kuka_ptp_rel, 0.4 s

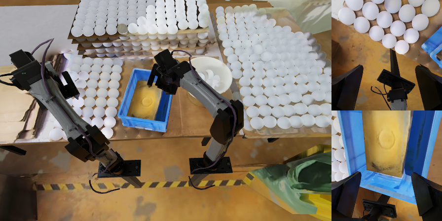R joints 35 96 94 -53 5 51, 336 22 225, 51 26 -82, -18 -90 -40, 86. L joints 41 86 110 -87 5 11, 215 405 312, 40 22 -89, 49 -87 0, 87. Camera -180 11 911, 49 -2 -87, -4 -100 1

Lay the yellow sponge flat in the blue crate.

R: PTP_REL {A1 0.86, A2 1.20, A3 -0.17, A4 5.56, A5 -0.76, A6 1.73}
R: GRIP(85.9)
